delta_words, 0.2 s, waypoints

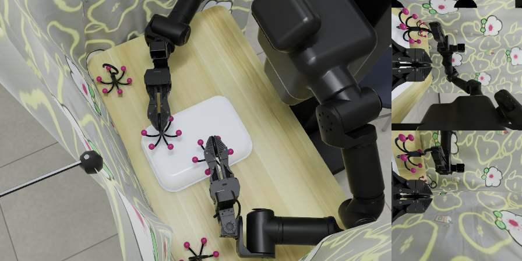R -106 1081 432, 6 0 -100, -100 0 -6, 9. L 50 1077 378, -20 0 98, 98 1 20, 8. Camera 1316, 0 93 36, 100 0 0

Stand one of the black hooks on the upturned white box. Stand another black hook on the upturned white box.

R right 22 down 10 near 6 ccw 6 close 9 L right 17 down 6 away 54 cw 2 close 8
